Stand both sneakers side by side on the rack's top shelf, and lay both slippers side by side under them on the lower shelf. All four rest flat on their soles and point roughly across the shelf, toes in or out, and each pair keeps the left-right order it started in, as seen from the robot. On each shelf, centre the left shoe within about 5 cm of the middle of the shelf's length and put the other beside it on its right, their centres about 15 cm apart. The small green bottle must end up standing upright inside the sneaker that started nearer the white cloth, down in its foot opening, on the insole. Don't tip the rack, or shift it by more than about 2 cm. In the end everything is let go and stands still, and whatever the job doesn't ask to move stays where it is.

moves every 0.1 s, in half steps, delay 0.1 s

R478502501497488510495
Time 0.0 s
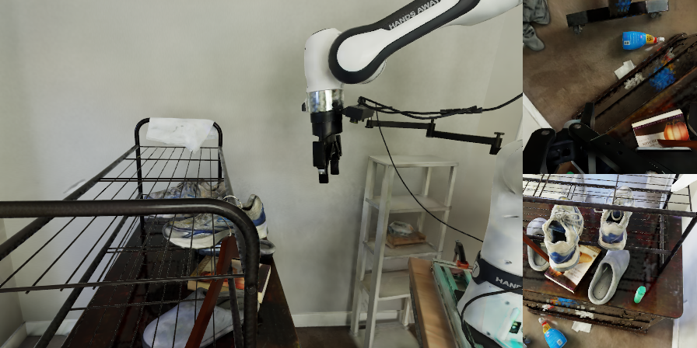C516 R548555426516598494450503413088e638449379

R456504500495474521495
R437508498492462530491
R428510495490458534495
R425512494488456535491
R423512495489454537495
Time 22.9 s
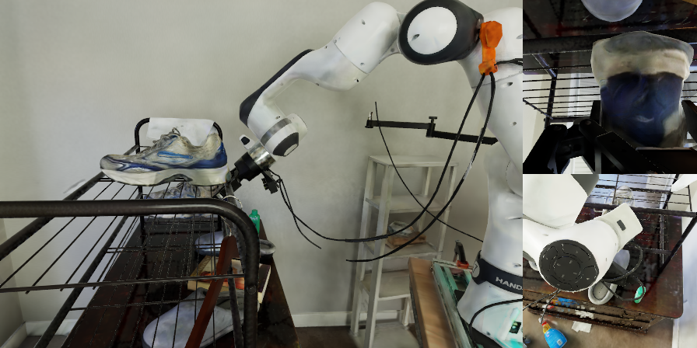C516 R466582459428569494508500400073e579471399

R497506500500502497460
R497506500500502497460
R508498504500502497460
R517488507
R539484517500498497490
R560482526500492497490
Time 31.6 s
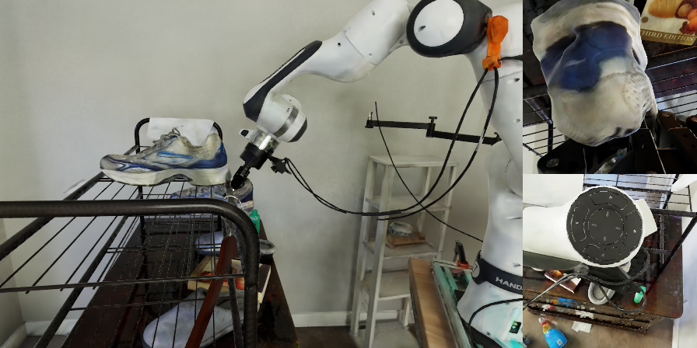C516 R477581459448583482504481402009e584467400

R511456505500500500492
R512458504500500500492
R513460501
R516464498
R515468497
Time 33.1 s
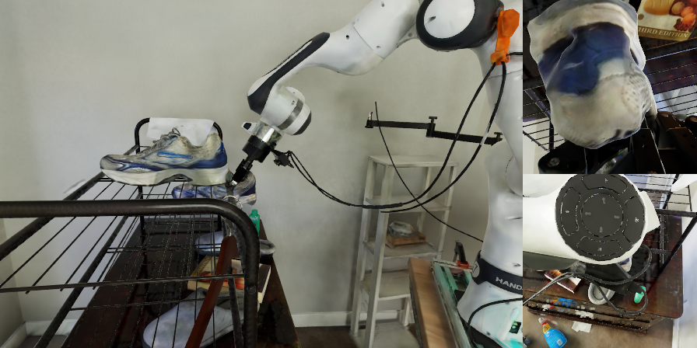C516 R479575459448583482504481402008e588464399

R495500503
R495500503
R495500503
R495500503
R495500503
R495500503
R495500503
R495502503
R497502502
R498504501
R498504501
R498504501
R498504501
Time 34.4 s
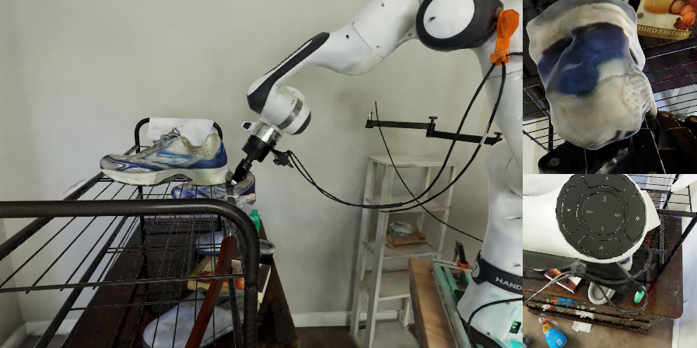C516 R479575459448583482504481402008e587465399

hold
hold
R529494492499502498493
R557488484500506497493
R585482474499508496493
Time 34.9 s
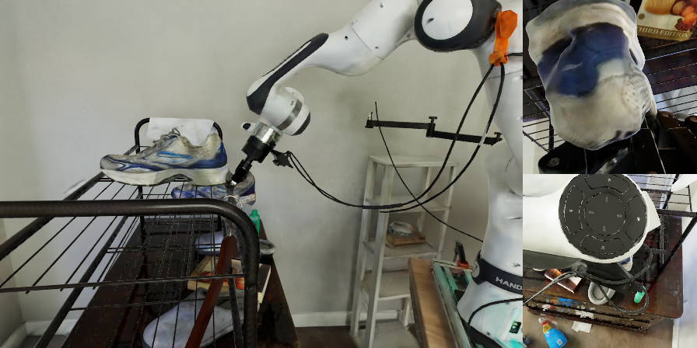C516 R480576460448584482503481402008e589464399

R578480472499508496493
R588472465500510497493
R593470461502510496493
R604472456504512495493
R584476460504510495493
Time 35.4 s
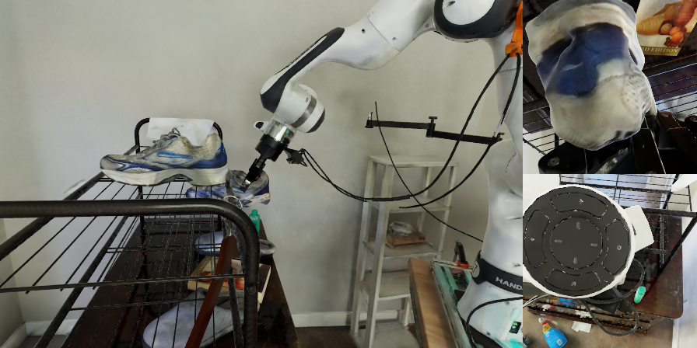C516 R493573457451585483499480402008e597459398

R588472458503510498493
R592470457503510498493
R603468454505512497493
R583472461503510498493
R583466458503510500493
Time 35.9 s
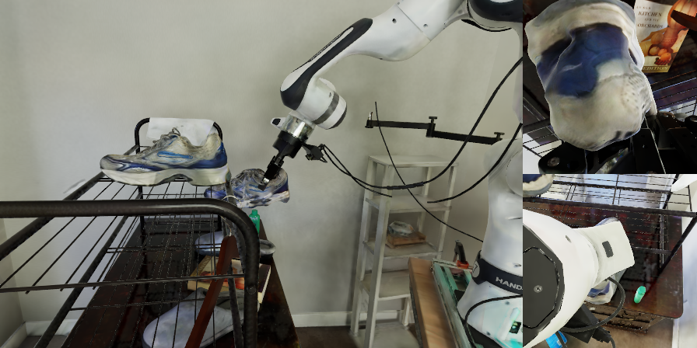C516 R507570453454587485493480402007e610453395

R585462457503510500493
R595458455504512499493
R577464460504508499493
R588450458503510500493
R599438457504512499493
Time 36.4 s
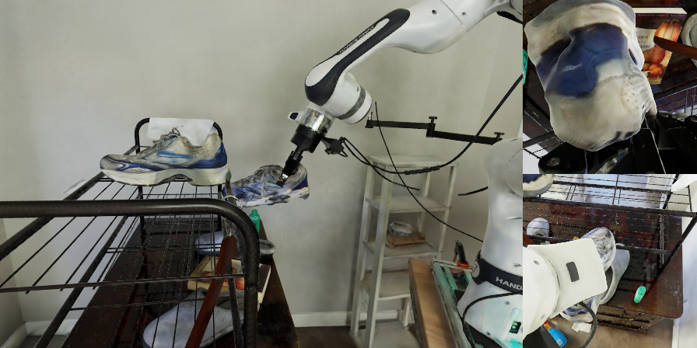C516 R519564449456589487487480403007e627450391

R599414457504512502493
R591392453503510508493
R566366455501504512493
R547350462502502513493
R524350468502500513493
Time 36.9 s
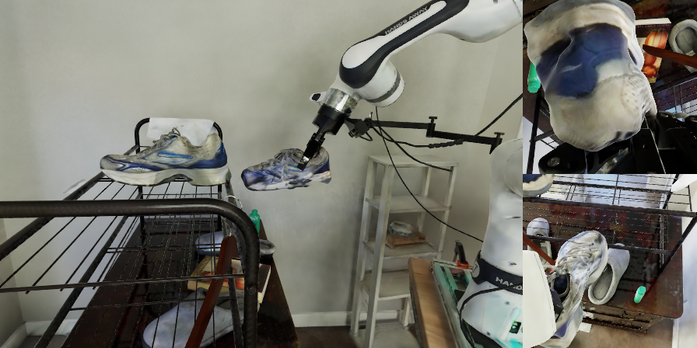C516 R532546446454588491482481404007e647450383

R509356474503500510493
R476384480501498509493
R448412485502494506493
R421454489501492504493
R401486492500490503493
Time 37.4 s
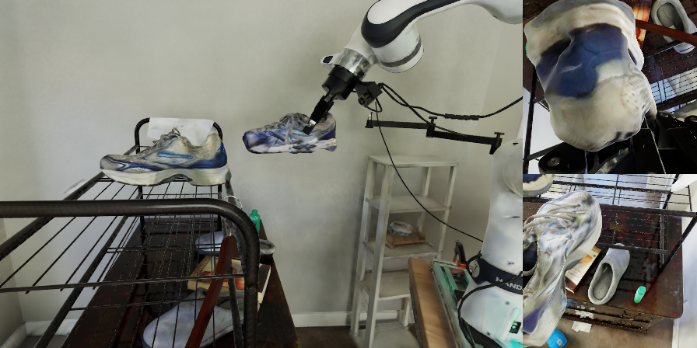C516 R530524445449585492484481403007e655452379

R388506491500490503493
R381514494498490504493
R374514498500490507493
R373514504501490509493
R400508504501492509493
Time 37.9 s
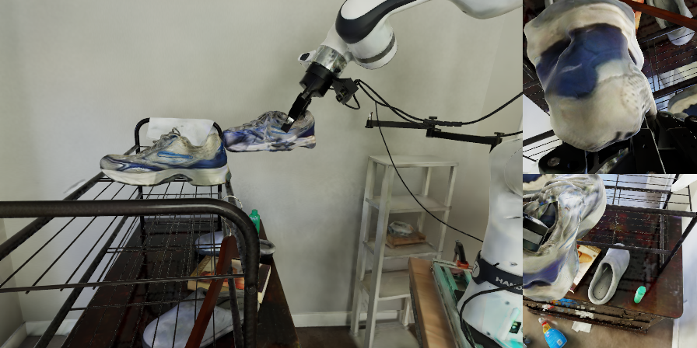C516 R513526443450586488489479403007e643449384

R401508506503492510493
R399506506503490510493
R387504504504490512493
R406504503504492509493
R401506502504492509493
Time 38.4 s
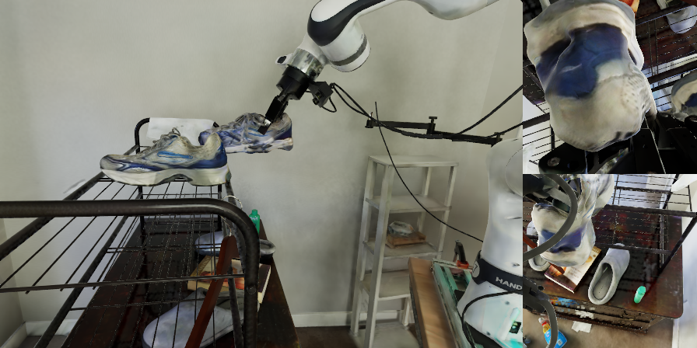C516 R499528444450585485492479403007e629449389

R397506499504490509493
R386504498503490510493
R407502497504492509493
R403502495503492508493
R398500491503490508493
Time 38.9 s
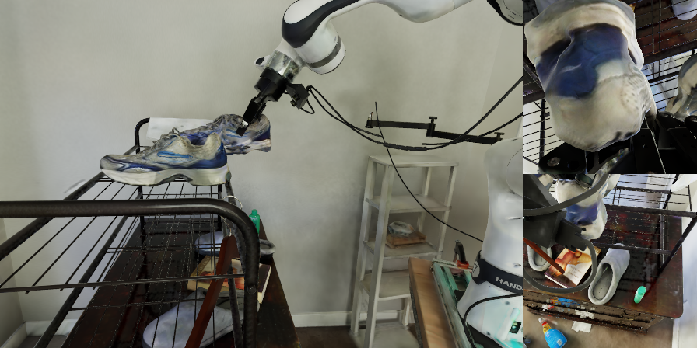C516 R485530444449585484496480402007e616451391

R388498486501490509493
R406498485500490507493
R405502484499490506493
R407500483499488506493
R407498483499488506493
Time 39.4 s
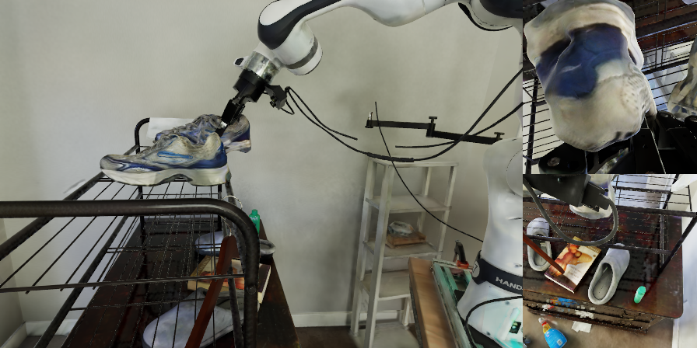C516 R471531443449584484499480402007e604455393

R410496483499490506493
R431496485499492506493
R444506486499492506493
R454510486498494504493
R460514484498494504493
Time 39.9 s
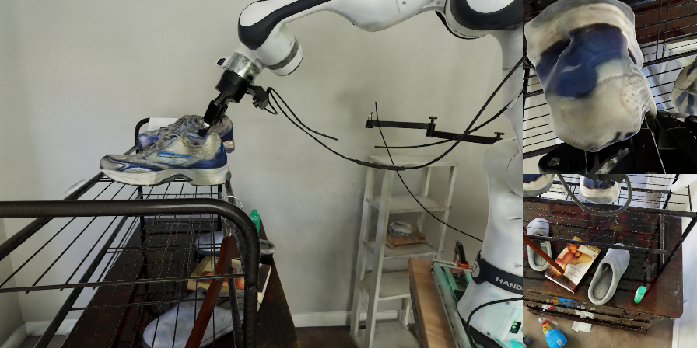C516 R461532442450585483502481402007e596459394

R465508485497494507493
R472508485497496507493
R479508488497496507493
R484510487499496506493
R485512489499496506493
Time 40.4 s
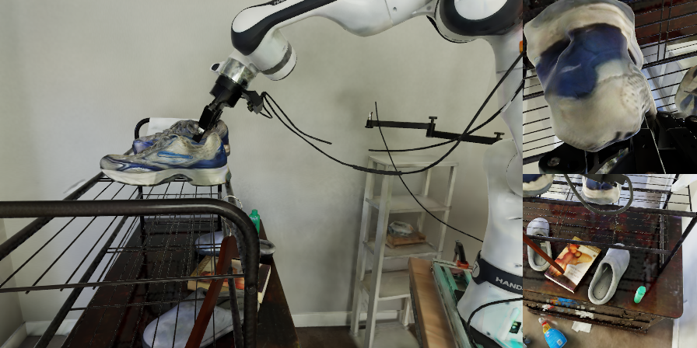C516 R459536442451585482502480402007e593460395

R485512489500496507493
R485508489500496507493
R485504489499496508493
R486502490500496507493
R486502490500496507493
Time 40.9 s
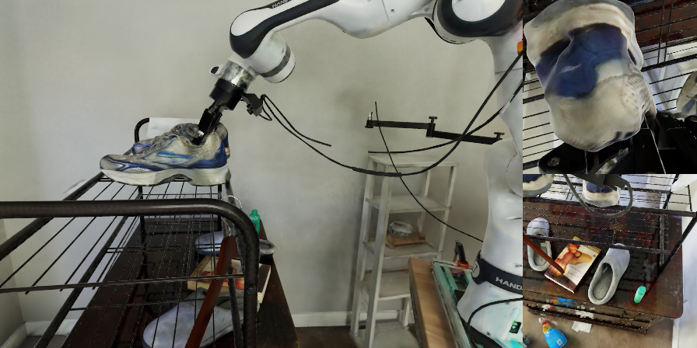C516 R458537442451585481502480402007e592461395

R486500490500496507493
R486500490500496507493
R487500492500498507493
R490500497502498506493
R494500499
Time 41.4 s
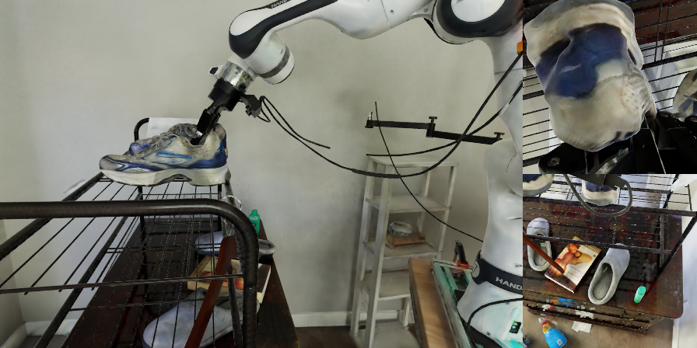C516 R457537440450584480505480402007e591461395

hold
hold
R504498502
R504498499
R504498499
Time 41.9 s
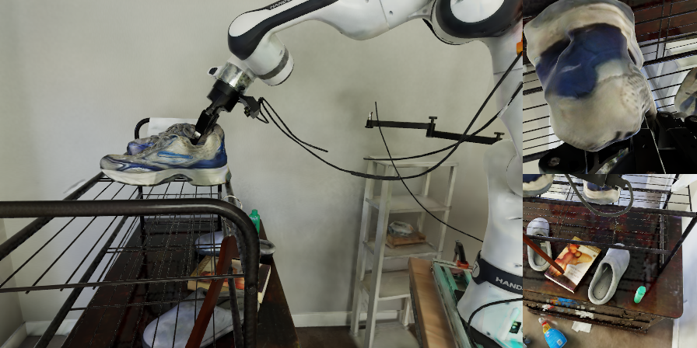C516 R456538441449584481505481402007e591461395

R503498498
R503498498
R503498498500500500527
R503500498500500500527
R503498498500500500526
R506500498499500498517
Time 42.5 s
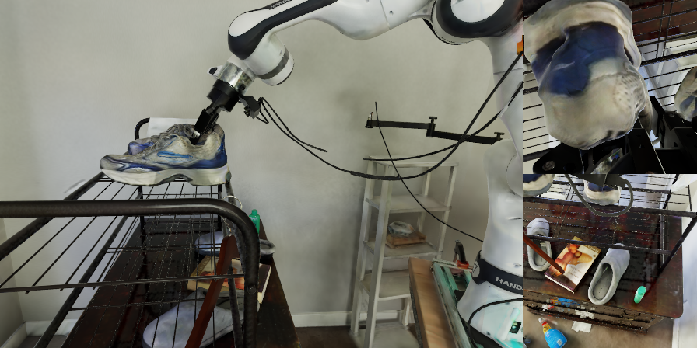C516 R456537441448583481505481402026e591461395

R507502500499500498508
R507504500
R516470508
R526438516
R538408519
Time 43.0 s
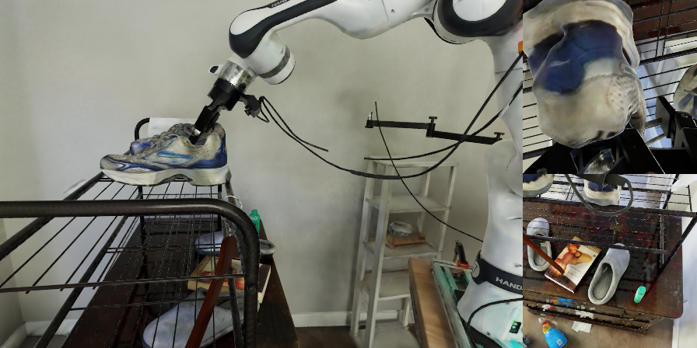C516 R457534442447583481505481402035e594460395

R548392520
R571416514499500491500
R587446509499504488500
R586480503501504487500
R597504495500506486500
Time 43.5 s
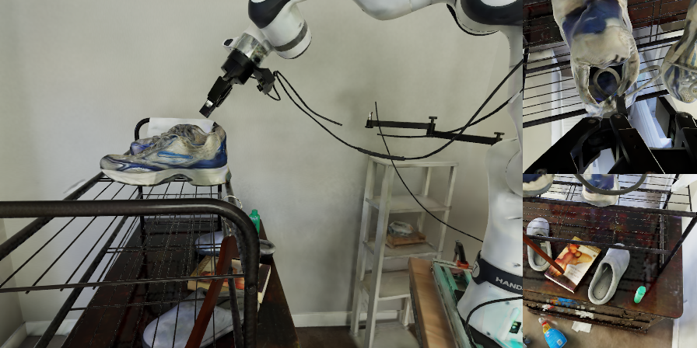C516 R466517445444581482506482402035e604455394

R605516489500506486500
R615520490502508486500
R595518492502506489500
R593522493503508490500
R594530495503510490500
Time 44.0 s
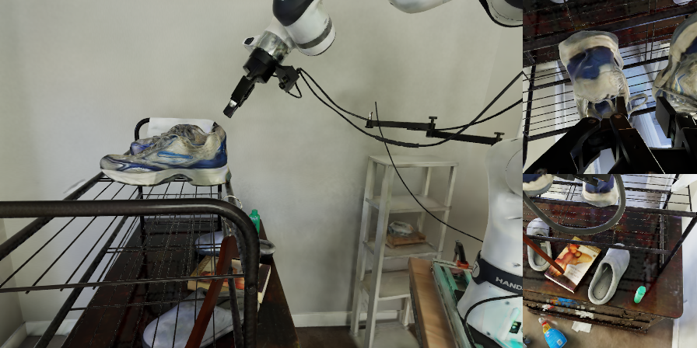C516 R481517443447583483504482402035e616451391

R595536499503510490500
R589554501505512489500
R580570502506512491500
R568574503506512491500
R554586504507512490508
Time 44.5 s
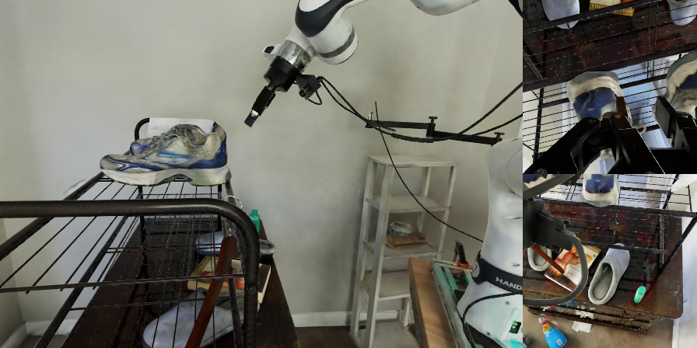C516 R495526443448585486500484401035e627449389

R543592506507512490508
R537598508507512490506
R527578508506510491500
R523578508506508491500
R520582511507508493500
